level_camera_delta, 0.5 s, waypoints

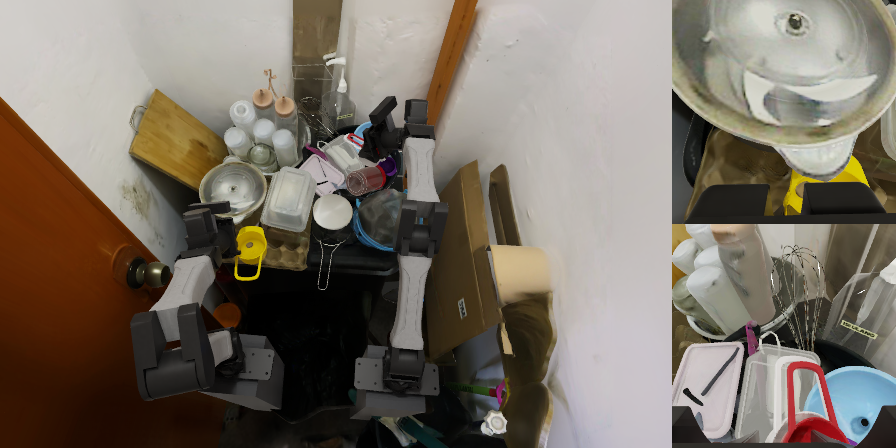R 102 810 720, -72 50 48, 58 5 82, 43. L -260 885 442, 8 70 71, 99 -14 2, 1. Camera 992, 1 87 50, 100 -2 0

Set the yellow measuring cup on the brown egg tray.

R500501498499500500499 L500502498499500500499
